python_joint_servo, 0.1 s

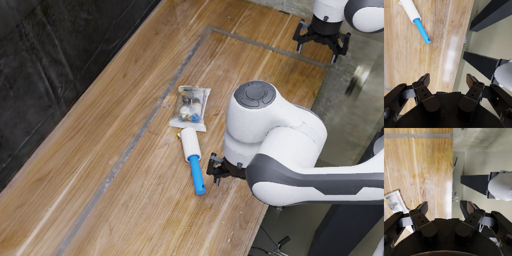R joints -1 -40 1 -154 0 114 45, 330 -251 297, -1 -1 -100, -100 1 1, 85. L joints 1 -29 -6 -150 -3 121 33, 379 215 276, 1 1 -100, -99 -16 -1, 79. Camera 272 674 1158, 25 -52 -82, -90 -43 0
right.servo_j([-0.019, -0.692, 0.019, -2.689, 0.003, 1.985, 0.783])
right.gripper.move(0.085)
left.servo_j([0.010, -0.506, -0.101, -2.616, -0.046, 2.117, 0.568])
left.gripper.move(0.079)

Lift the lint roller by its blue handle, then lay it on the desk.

left.servo_j([0.010, -0.404, -0.134, -2.576, -0.056, 2.171, 0.504])
